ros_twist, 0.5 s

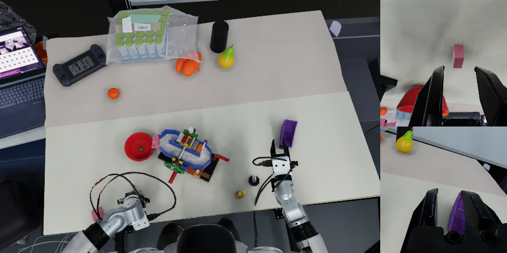R 346 -252 127, 99 -3 -10, 1 -95 32, 24. L 199 222 39, 41 14 -90, -32 95 0, 28. Camera 64 33 1021, 36 0 -93, -1 -100 -1

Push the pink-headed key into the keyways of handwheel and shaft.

right_twist: {linear: {x: 0.000, y: 0.000, z: 0.000}, angular: {x: 0.00, y: 0.00, z: 0.00}}
right_gripper: {position: 0.024}
left_twist: {linear: {x: 0.010, y: 0.002, z: -0.029}, angular: {x: 0.00, y: -0.01, z: 0.00}}
left_gripper: {position: 0.026}
